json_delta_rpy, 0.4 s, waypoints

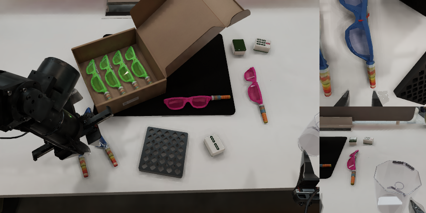R 239 -311 133, 97 -5 -22, -4 -100 4, 88. L 296 144 63, 7 -29 -96, 38 -88 29, 21. Camera 72 3 603, 51 -1 -86, -1 -100 0

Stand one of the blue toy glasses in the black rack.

{"left": {"position": {"x": -5.6, "y": -9.7, "z": -1.5}, "rotation": {"roll": -2.9, "pitch": 8.5, "yaw": 3.0}}}
